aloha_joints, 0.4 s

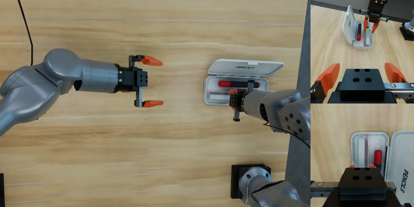R joints 18 105 -59 43 0 -68, 272 -319 52, 0 0 -100, 100 -5 0, 28. L joints -39 127 -83 5 -45 27, 320 -92 131, -10 -84 -53, -98 1 17, 90. Camera 341 -15 734, -12 -11 -99, 0 -99 11
[-0.686, 2.210, -1.446, 0.080, -0.779, 0.478, 0.99, 0.322, 1.839, -1.029, 0.755, -0.007, -1.195, 0.31]

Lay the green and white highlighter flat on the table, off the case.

[-0.686, 2.209, -1.446, 0.080, -0.779, 0.479, 1.00, 0.327, 1.872, -0.988, 0.682, -0.006, -1.192, 0.31]
